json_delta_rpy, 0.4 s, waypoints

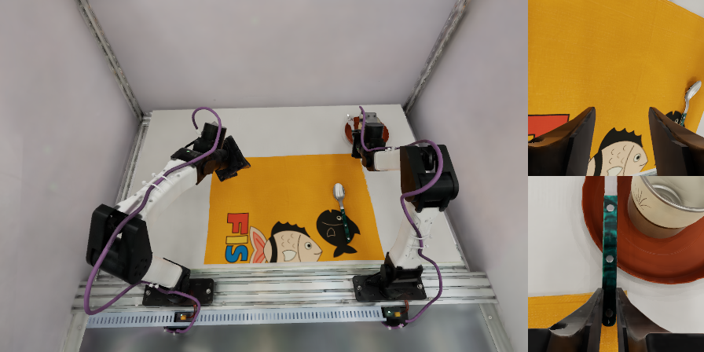R 505 -305 45, 84 -6 -54, -5 -100 3, 12. L 333 124 172, 60 -32 -74, 22 -82 53, 49. Camera -190 50 916, 55 0 -83, -2 -100 -1

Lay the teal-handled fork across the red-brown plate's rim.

{"right": {"position": {"x": 14.1, "y": -0.7, "z": 1.6}, "rotation": {"roll": 1.5, "pitch": -2.4, "yaw": 0.2}, "grip": 0.00}, "left": {"position": {"x": -7.6, "y": 20.7, "z": -5.3}, "rotation": {"roll": 2.2, "pitch": -2.4, "yaw": -1.2}, "grip": 0.55}}
